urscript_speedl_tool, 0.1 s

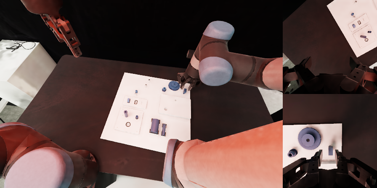R 237 488 343, 0 100 -1, 97 0 -24, 29. L -214 239 314, -1 100 2, 71 2 -70, 85. Camera 548, 2 85 52, 100 -2 0

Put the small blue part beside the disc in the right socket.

speedl(in_tool([-0.004, -0.005, 0.003, 0.00, 0.00, 0.00]), a=5) # right
rq_move(167) # right
speedl(in_tool([0.000, 0.000, 0.000, 0.00, 0.00, 0.00]), a=5) # left
rq_move(0) # left
